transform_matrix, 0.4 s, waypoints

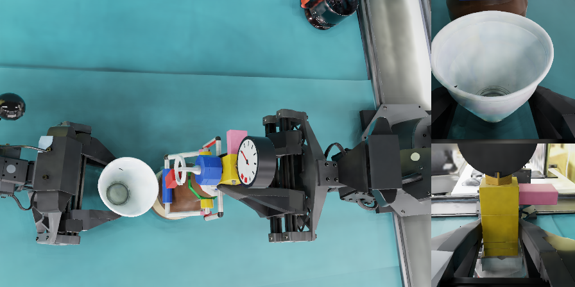R -42 -19 212, 7 99 10, 100 -7 -1, 26. L -37 64 33, -15 -93 -32, -99 15 2, 53. Camera -114 199 696, 19 -38 -90, -9 -92 37
right matrix: -0.001 0.998 0.070 -0.042 -0.102 -0.070 0.992 -0.019 0.995 -0.006 0.102 0.212; gripper: 0.026
left matrix: -0.030 -0.989 -0.148 -0.037 -0.322 0.149 -0.935 0.064 0.946 0.019 -0.323 0.033; gripper: 0.053

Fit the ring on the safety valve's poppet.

right gripper: 0.000
left matrix: -0.026 -0.989 -0.146 -0.036 -0.321 0.146 -0.936 0.063 0.947 0.022 -0.321 0.031; gripper: 0.051
